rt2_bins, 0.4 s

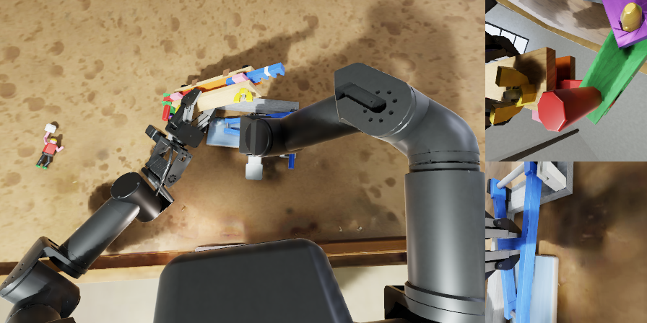R 509 -100 35, 47 -19 -86, 21 97 -10, 16. L 531 51 200, 75 -60 26, 12 53 84, 56. Camera 146 -2 848, 30 -4 -95, -11 -99 0

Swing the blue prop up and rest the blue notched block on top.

0 128 128 140 156 121 127 222 128 128 128 128 128 128 156
